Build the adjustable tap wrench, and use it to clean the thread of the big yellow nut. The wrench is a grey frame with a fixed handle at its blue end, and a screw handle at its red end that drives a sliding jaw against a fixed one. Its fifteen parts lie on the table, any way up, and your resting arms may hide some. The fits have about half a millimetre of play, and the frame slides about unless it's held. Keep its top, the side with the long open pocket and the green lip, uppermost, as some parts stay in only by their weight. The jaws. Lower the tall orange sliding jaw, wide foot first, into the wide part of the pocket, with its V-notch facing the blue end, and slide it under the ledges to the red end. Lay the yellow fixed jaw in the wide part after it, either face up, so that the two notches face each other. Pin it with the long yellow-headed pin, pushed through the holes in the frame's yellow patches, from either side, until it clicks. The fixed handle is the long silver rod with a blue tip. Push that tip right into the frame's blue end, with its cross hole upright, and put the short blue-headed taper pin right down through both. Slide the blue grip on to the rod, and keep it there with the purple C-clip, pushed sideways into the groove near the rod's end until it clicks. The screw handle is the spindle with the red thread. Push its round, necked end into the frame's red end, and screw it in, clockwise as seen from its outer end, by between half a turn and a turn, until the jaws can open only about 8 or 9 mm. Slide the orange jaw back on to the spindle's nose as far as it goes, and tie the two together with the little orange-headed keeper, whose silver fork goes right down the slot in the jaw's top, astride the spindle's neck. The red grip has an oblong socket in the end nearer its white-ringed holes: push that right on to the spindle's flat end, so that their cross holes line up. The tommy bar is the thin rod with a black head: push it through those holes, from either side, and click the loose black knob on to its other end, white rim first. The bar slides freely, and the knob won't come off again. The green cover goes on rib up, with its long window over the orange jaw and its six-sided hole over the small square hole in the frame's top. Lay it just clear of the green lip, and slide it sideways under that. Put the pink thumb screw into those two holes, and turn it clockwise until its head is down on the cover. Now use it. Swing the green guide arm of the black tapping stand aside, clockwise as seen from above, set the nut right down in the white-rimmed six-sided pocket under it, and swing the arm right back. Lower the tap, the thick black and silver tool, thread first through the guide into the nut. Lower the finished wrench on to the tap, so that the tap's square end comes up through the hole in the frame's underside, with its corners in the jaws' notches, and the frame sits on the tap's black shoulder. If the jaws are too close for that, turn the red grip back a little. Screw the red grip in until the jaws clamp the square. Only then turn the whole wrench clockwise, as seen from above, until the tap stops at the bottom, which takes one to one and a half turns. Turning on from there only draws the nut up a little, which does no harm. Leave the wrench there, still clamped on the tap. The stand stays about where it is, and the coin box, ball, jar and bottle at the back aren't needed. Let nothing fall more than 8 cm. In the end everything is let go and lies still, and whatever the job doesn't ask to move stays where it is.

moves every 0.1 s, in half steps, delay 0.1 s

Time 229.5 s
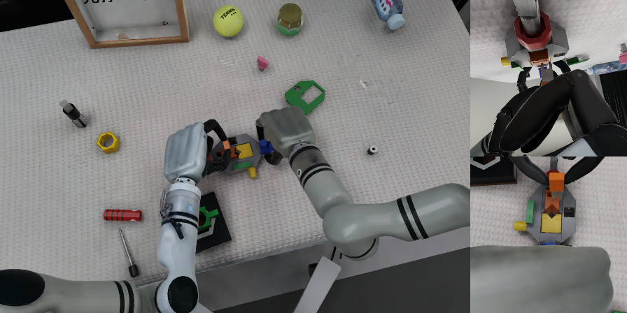C571 R517689317453587485470500595028e587613279 L498677313584545531475482595015e440612242

L497496497489500512490
L497496497486498513490
L497496497486498513490
L498496500494498507490
L500494502
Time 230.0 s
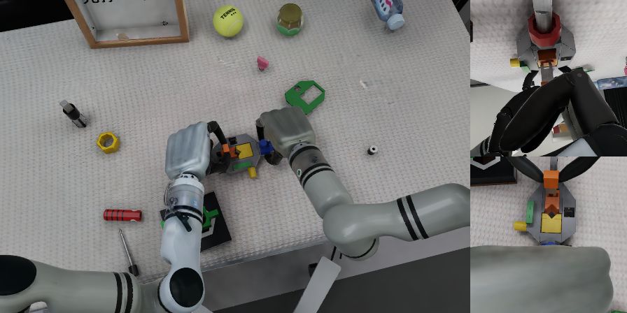C571 R517689317453587485470500595028e587613279 L497676311578556526476488596015e439609245

hold
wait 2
L502500500
L502500500500500498490
L502504500
L500510500
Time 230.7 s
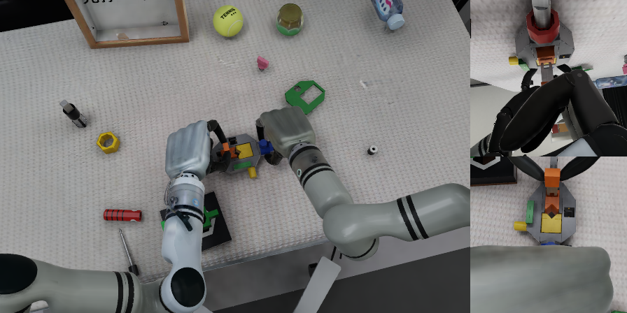C571 R517689317453587485470500595028e587613279 L497676311578556527476488596015e440608245

L500514498
L500514498
L500512498
L500512500
L500508500
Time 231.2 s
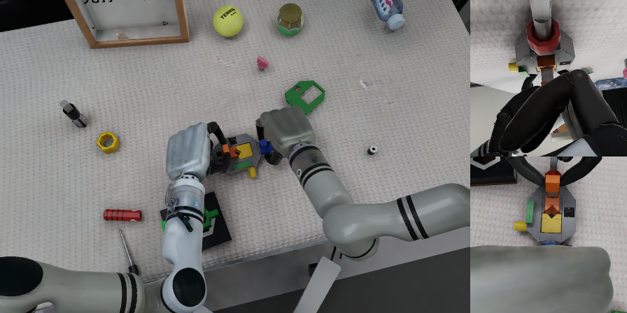C571 R517689317453587485470500595028e587613279 L497679312578556527476488596015e441610245

hold
hold
hold
L497500497
L492500498
L488500497498498500490
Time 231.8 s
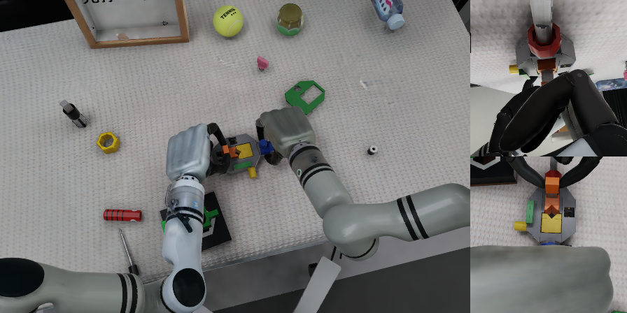C571 R517689317453587485470500595028e587613279 L497679311579556527476488596015e440610244

L488498497
L492498498
L496500501
hold
hold
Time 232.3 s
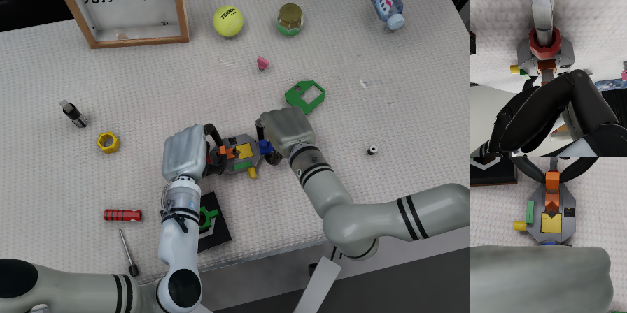C571 R517689317453587485470500595028e587613279 L496679311579556527475489596015e439610244

L496500499
L494500499
L496500499
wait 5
L500506502
L500512502
L500516500
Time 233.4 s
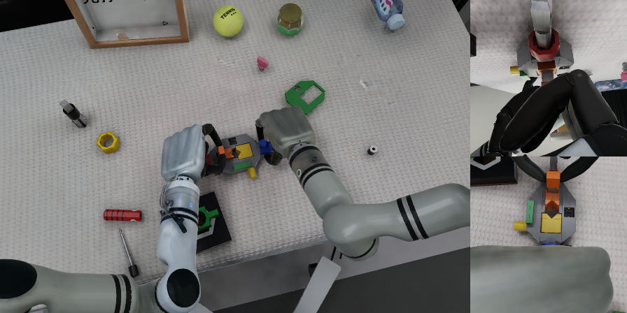C571 R517689317453587485470500595028e587613279 L495680311579556527475489596015e439610244

L500514500
L500516500
L498516500
L498510500
L498506500
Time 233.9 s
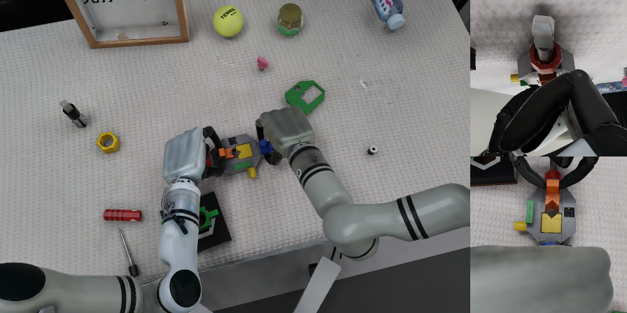C571 R517689317453587485470500595028e587613279 L495683311579555527475489596015e440611243

L499506498
L499506498
L498506500
L498506500
L499506498
L499506498
L498506500
L498506500
L499506498
L499506498
L499506498
L498504500500500500514
L500502500500500500509
L499500498498500501521
L497498497498500501518
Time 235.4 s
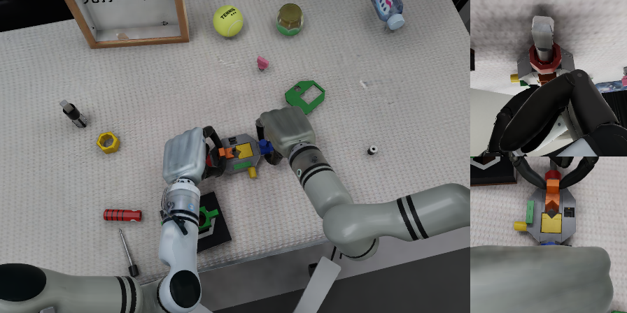C571 R517689317453587485470500595028e587613279 L495683311579556527475488596019e440611243

L498466501500500498510
L499438504
L477440494499504504500
L454456478496510507500
L442468476494510509500
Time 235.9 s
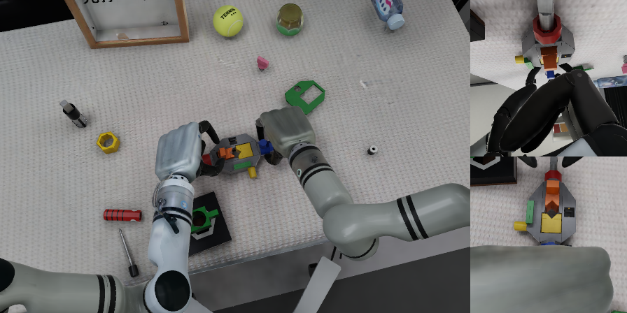C571 R517689317453587485470500595028e587613279 L492673309579557524478490597028e434604244

L441482473496510507500
L438492468497508505500
L432500465496506507500
L460498480499504504500
L460500480497504503500
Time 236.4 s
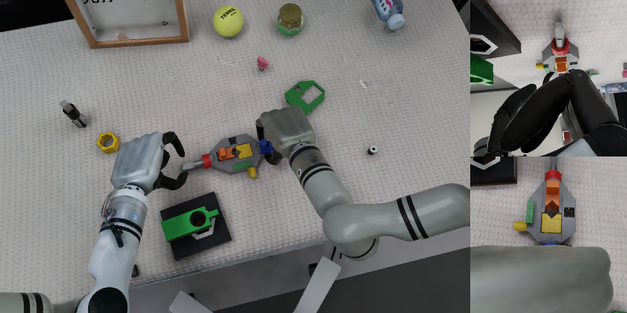C571 R517689317453587485470500595028e587613279 L477670301576562516485492599028e421592238

L452502470497508503500
L434506465497506505500
L458506477499504504500
L458506479499504504500
L449508471497508503500
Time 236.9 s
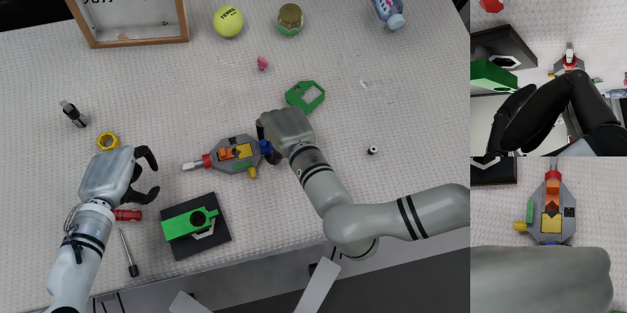C571 R517689317453587485470500595028e587613279 L465671294576564512489494599029e415585232

L432514467496506507500
L458510479499504506500
L462514478499506506500
L459516475497508503500
L451518474497506505500
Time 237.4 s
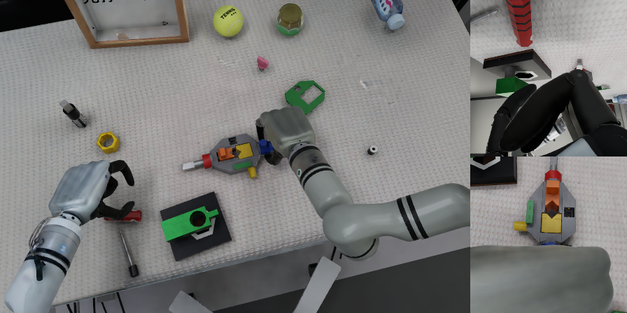C571 R517689317453587485470500595028e587613279 L453674288574567507494496600029e411581225

L462514480497506505500
L478508488
L485510492499504504500
L487514493499506504500
L487518493497504503500
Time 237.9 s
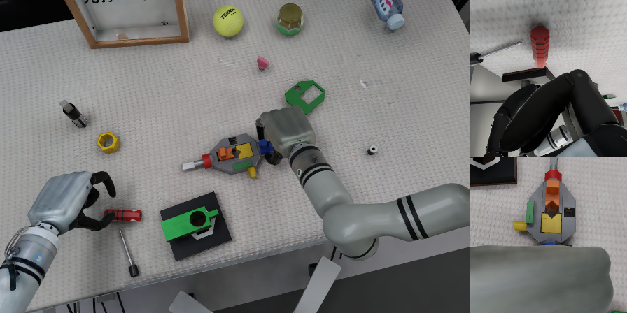C571 R517689317453587485470500595028e587613279 L445677284572569503498498600029e410579223

L493514494498504501500
L495512495
L493512494500504502500
L493512494497504503500
L495512495
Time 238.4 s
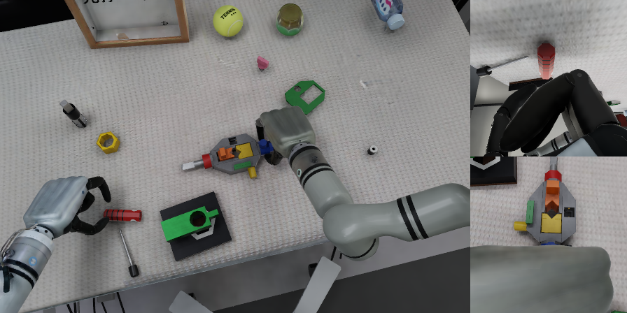C571 R517689317453587485470500595028e587613279 L442680282571571500501499600029e410580222

L499506498
hold
hold
hold
L504522501
L504542501
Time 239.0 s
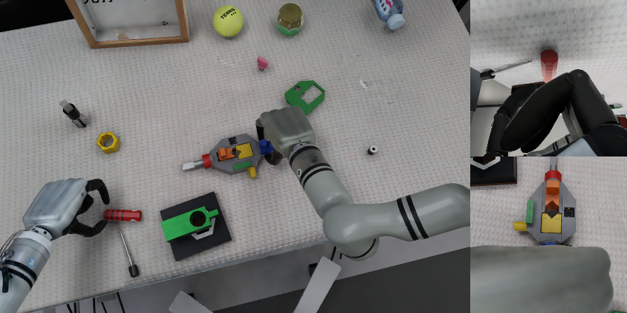C571 R517689317453587485470500595028e587613279 L442682282570571499502500600029e410581223

L504544499
L504538499
L504524501500502500489
L506512499500502498489
L504504501502502500474
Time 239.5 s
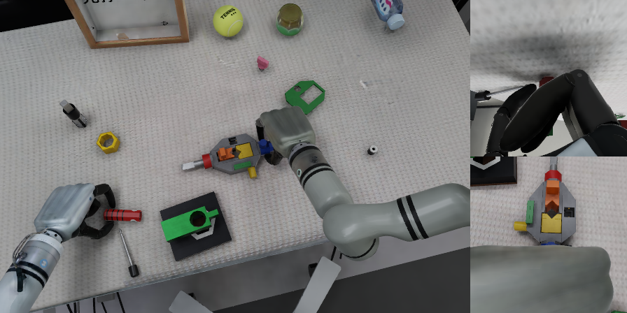C571 R517689317453587485470500595028e587613279 L442690282570571498502500600027e412589223

L502502500500500500478
L502500500500500500484
L500500500500500500484
L500500500500500500484
L500490500
L500480500
L498464501
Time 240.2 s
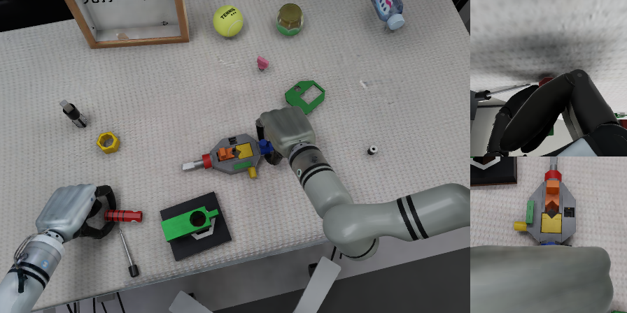C571 R517689317453587485470500595028e587613279 L443690281571571498503500600020e411589223

L497452503
L497468505
L496488507
L499496504
L500496502
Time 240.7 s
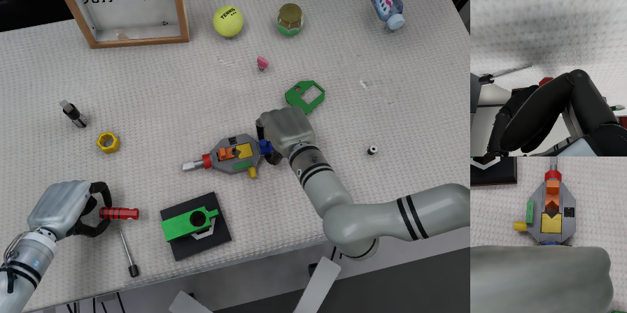C571 R517689317453587485470500595028e587613279 L443683281570571498502500600020e410583223

L499498504
L499498504
hold
hold
hold
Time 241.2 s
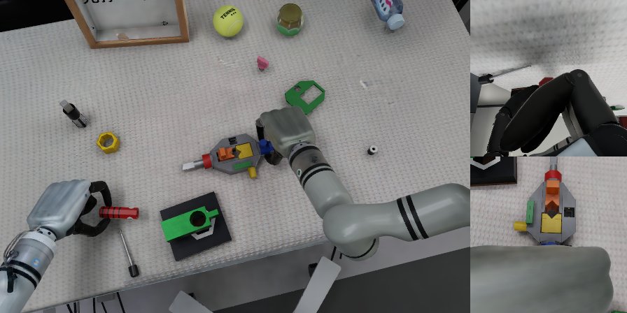C571 R517689317453587485470500595028e587613279 L442683282570571498502500600020e410584223

L510502519506490501490
L522504536514480503490
L540506547513478497490
L547510553509480496490
L537508544507486498490
L537510534507488498490
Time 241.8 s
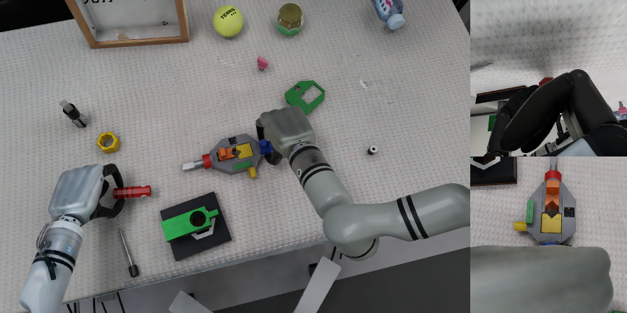C571 R517689317453587485470500595028e587613279 L449685292567573515488491599020e414593225

L530512530506488499490
L534510529505490497490
L525508523504494499490
L516506512
L513508507502496500490
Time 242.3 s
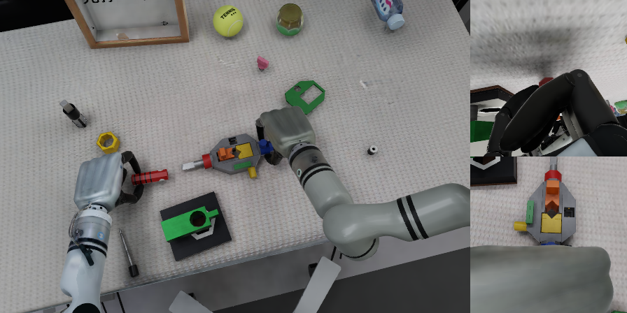C571 R517689317453587485470500595028e587613279 L455687299566571523481486597020e419602228

L513508507504494501490
L517508508
L513508507502496500490
L513506507502494500490
L515506506
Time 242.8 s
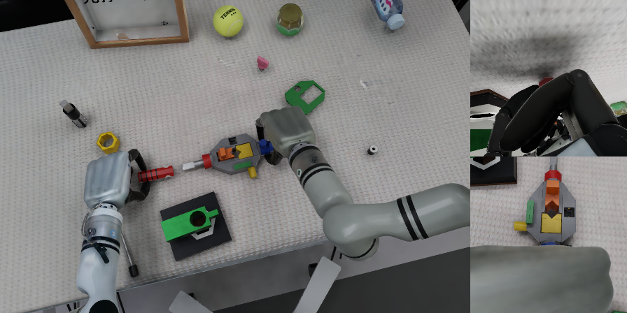C571 R517689317453587485470500595028e587613279 L458689301564572528477484596020e422606229

L511506505502498499490
L505504503
L504502499
L502500499
hold
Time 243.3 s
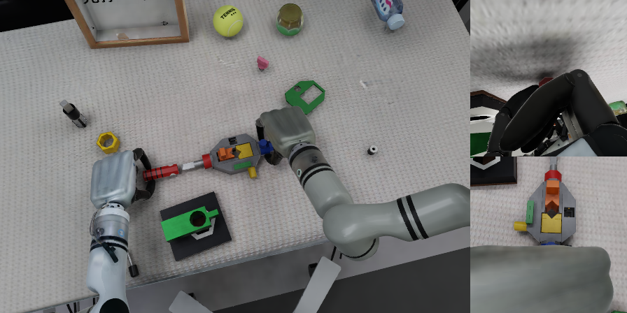C571 R517689317453587485470500595028e587613279 L460690302564571529475483595020e424609229

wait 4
L504500501
L506500501500498498490
L510500502
L512500503
L513500505
L513500505
L513500505
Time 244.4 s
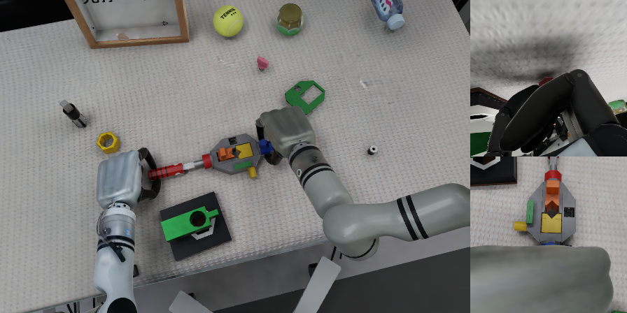C571 R517689317453587485470500595028e587613279 L462690302564570530474483595020e426610229

L513500505
L510500502
hold
hold
hold
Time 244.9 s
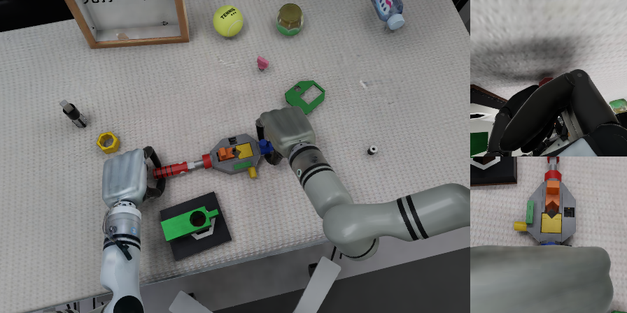C571 R517689317453587485470500595028e587613279 L464690303564570530474483595020e427611230

hold
L502500500502500500490
L508500502
L514500503
L514500503
L514500503
L514500503
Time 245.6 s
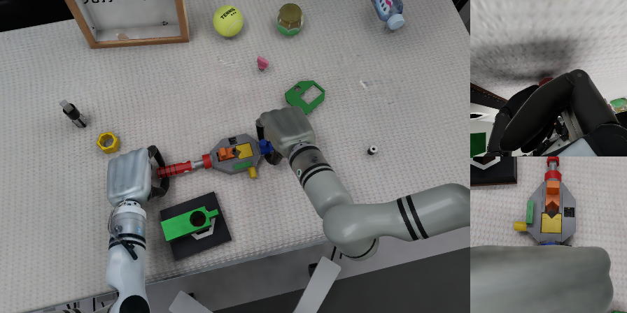C571 R517689317453587485470500595028e587613279 L466690303564570531474482595020e428612230

L516500504
L510500502
L506500501
L506500501
L506500501
L506498501
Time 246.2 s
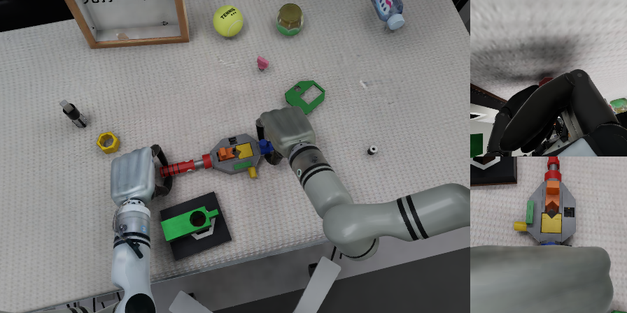C571 R517689317453587485470500596028e587613279 L468690304564570531474482595020e429612231

L506498501
L504500499
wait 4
L504500501490500498490
L504500501483500496490
L504500501479500495490
L502500500477500492490
L502500500485500494490
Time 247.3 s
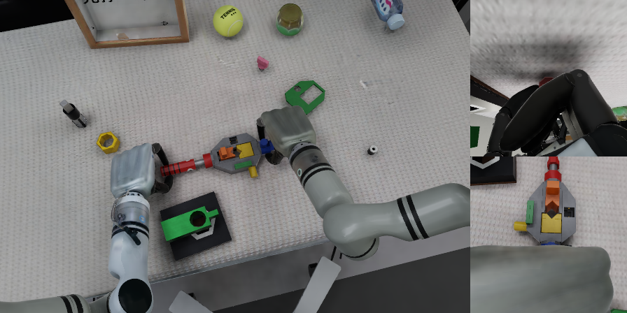C571 R517689317453587486471500596028e587613279 L468690304566572523473494596020e427608234

hold
hold
hold
hold
L502500500500500500514
L502500500500500500509
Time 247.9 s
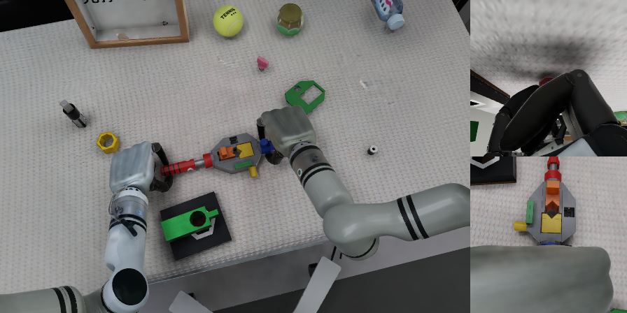C571 R517689317453587486471500596028e587613279 L468690304567572520473498596020e426605236

L500498500500500500520
L498494500500500500518
L492468500500498502510
L485442503
L483448504505508512500
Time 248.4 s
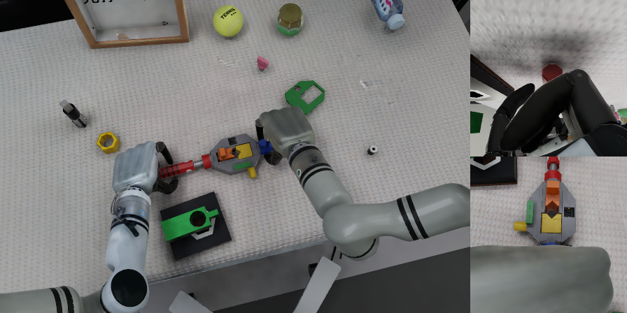C571 R517689317453587485470500595028e587613279 L471686303568571518475499597033e425603236

L480468499509518523500
L479480487509522529500
L481482483510522527500
L479486476510522527500
L476486472511524530500
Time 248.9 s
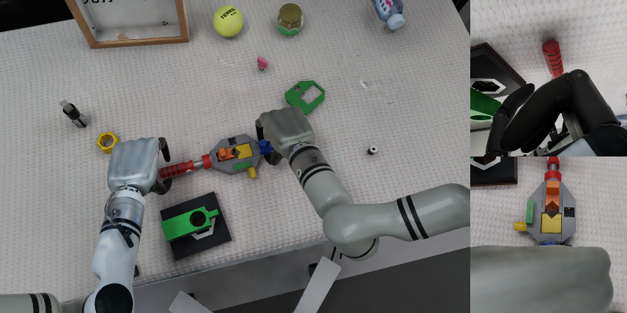C571 R517689317453587485470500595028e587613279 L470678301556582512495489599033e422596237

L476488465509524529500
L472490462510522527500
L473492458510522527496
L472494454509524529500
L473494452510524527500
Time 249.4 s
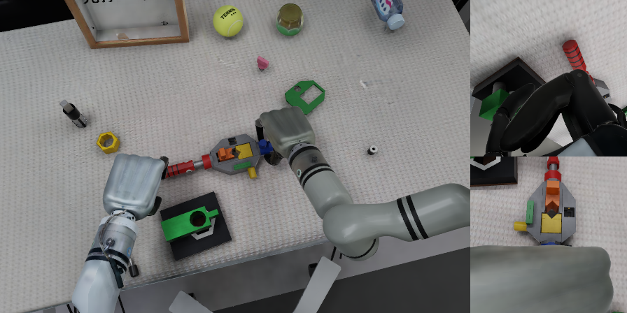C571 R517689317453587485470500595028e587613279 L467675290538592508523482596033e419593235

L471496452510522527500
L471498450510522527500
L474500448510524527500
L474502448510524527500
L473502450510522527500
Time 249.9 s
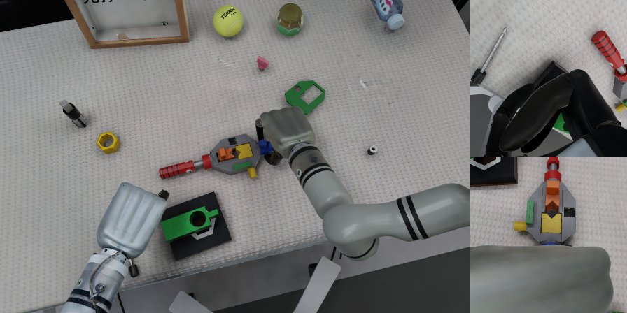C571 R517689317453587485470500595028e587613279 L464675277517598510549483585033e416592231

L479502470506512516500
L479502476505510514500
L479502474508512518500
L480504472506512516500
L484502482504506509500
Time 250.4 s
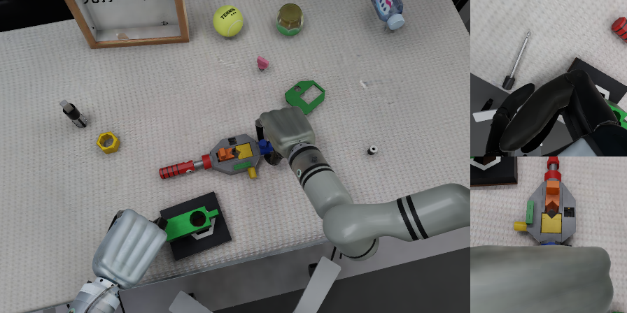C571 R517689317453587485470500595028e587613279 L461675268504599514564487575033e415592228

L484502488503506511500
L484502488503506511500
L485502486504506509500
L482502487504506509500
L484502488503506511500
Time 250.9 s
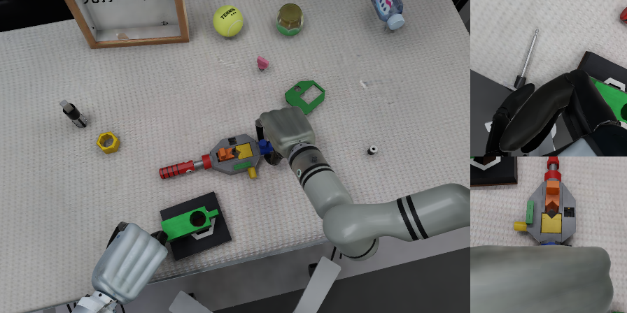C571 R517689317453587485470500595028e587613279 L460676264498599516571490570033e414593227

L484502488503506511500
L485500492502502507500
L486500499
L489498503
L489498502
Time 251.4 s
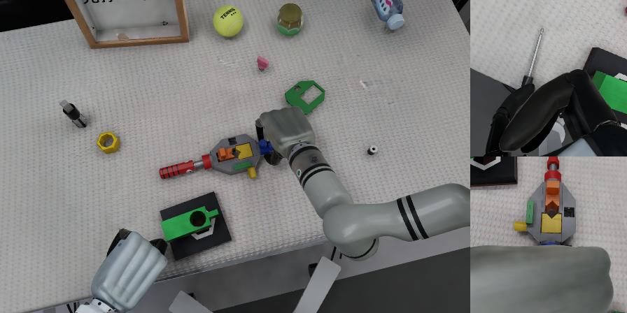C571 R517689317453587485470500595028e587613279 L459677262494598518575493566033e414593226

L489498502
L489500502
L491500502
L494500501
hold
hold
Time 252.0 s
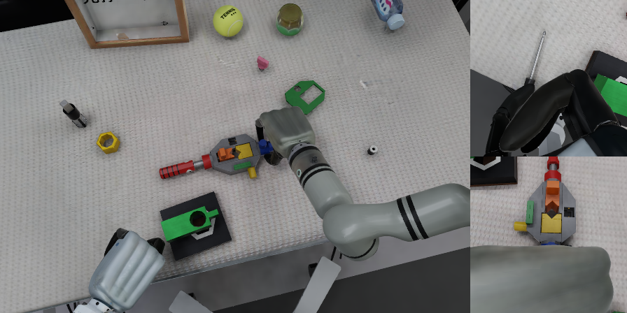C571 R517689317453587485470500595028e587613279 L458676262493598518574493567033e414593226

hold
L495504486504510509500
L490510475508520518500
L493514469507524520500
L498514473507524520500
L501516478507522520500
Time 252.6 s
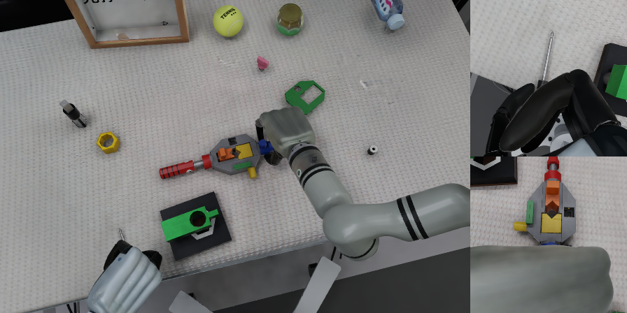C571 R517689317453587485470500595028e587613279 L456678258482595526583500556033e414594225

L502518482507522522500
L503522488505522520500
L504524493504520516500
L503532497502512509500
L504540499
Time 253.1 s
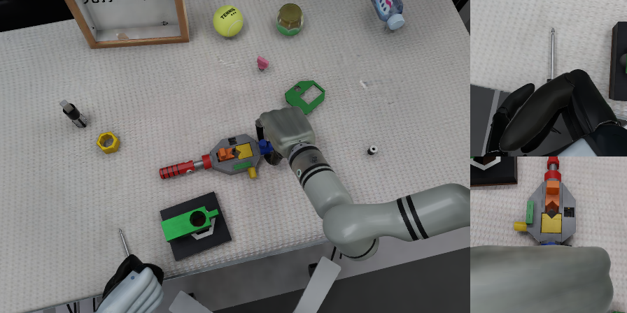C571 R517689317453587485470500595028e587613279 L455683255471589535590513541033e415596225

L504538499
L506532501
L504520501500500498483
L501510502500500498483
L501504502500500498479
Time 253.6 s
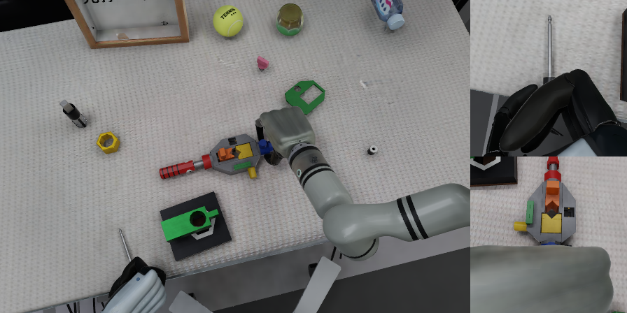C571 R517689317453587485470500595028e587613279 L455691255471589535591514540021e417602224

L503500503500500498485
L506500501500500498490
L506500501500500500490
L504500501500500500490
L504490501
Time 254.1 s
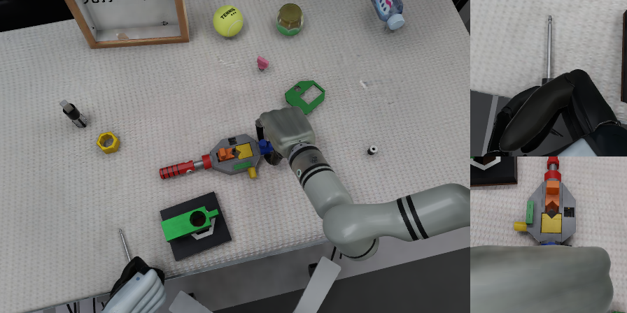C571 R517689317453587485470500595028e587613279 L455691255471589536591513540014e417602224

L504478501
L500464502
L498456501
L498472501
L498490500
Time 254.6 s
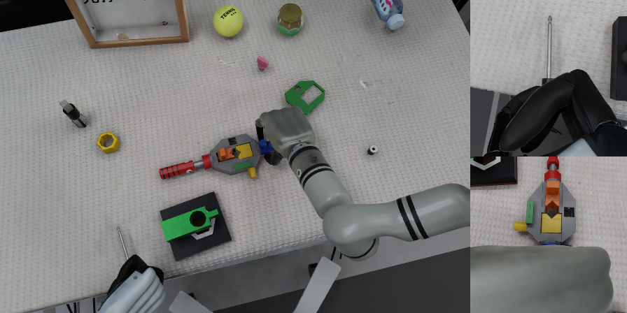C571 R517689317453587485470500595028e587613279 L455684255472589536591513540014e415597226

hold
hold
hold
R504472499500504500490 L511456507499512498490
R507444498500506500490 L519412517496524493490
R518442494501508502490 L531416524497524495490
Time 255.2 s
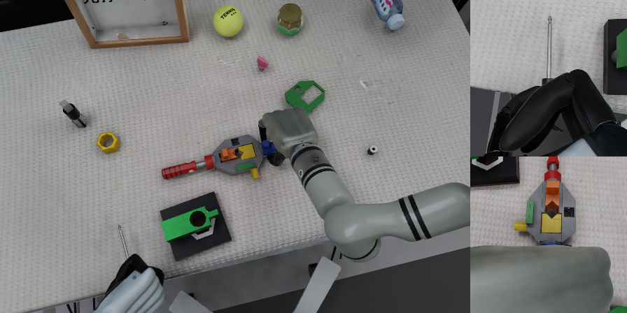C571 R518687316454587485472502596028e588613279 L457678256476590535593511535014e415592229

R532460487501508502490 L542440523499520498490
R543472484502510500490 L552454517497518495490
R525480492502506500490 L530472511499510498490
R525484492503504503490 L539484510500508500490
R537486484503504503490 L557486512500510500490
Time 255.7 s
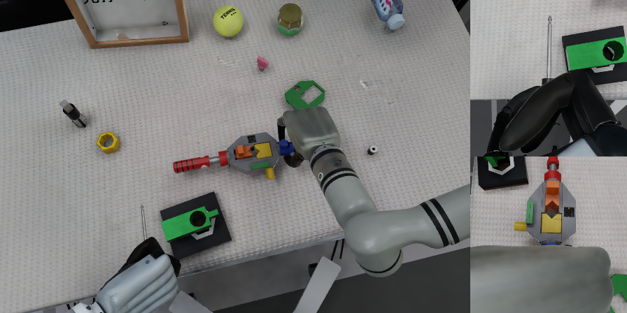C571 R527680312453587488479501598028e592610280 L467665260484591537597509520014e419577239

R548488481502506500490 L570480517499512496490
R527488490 L545490511499508498490
R525490490501504502490 L547498511500506498490
R534492486503504505490 L561506513502508499490
R546496482503506503490 L575504512501510496490
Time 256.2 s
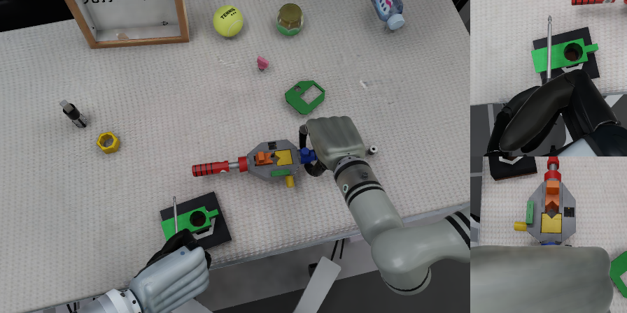C571 R537679308452587491483502599028e599611277 L480663264488591539599508513014e424576245

R527494490 L548504506
R525496490501504502490 L548510508502504500490
R535500484501506502490 L559522512504504501490
R546504482502508500490 L574524510500506498490e525542514
R525500490 L546516505e515526508
